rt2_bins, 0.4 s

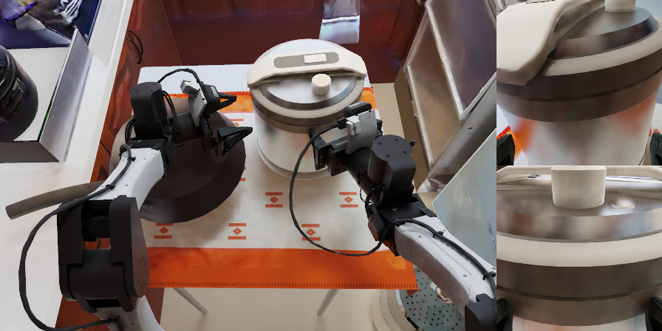R 434 -93 223, 90 39 -20, 40 -92 -1, 88. L 474 96 217, 39 -91 -17, -92 -40 2, 88. Camera -1 19 852, 49 7 -87, 2 -100 -7

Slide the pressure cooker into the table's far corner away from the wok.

0 141 109 129 115 125 176 26 128 128 128 128 128 128 27
